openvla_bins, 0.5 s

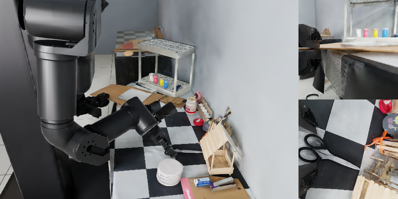R 94 221 1053, 52 64 57, 36 44 -82, 62. L -259 -7 1493, 59 -26 76, -7 93 37, 6. Camera 700, -1 -88 -47

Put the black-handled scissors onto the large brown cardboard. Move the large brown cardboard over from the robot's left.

85 84 100 127 111 119 147 126 111 104 136 130 122 0
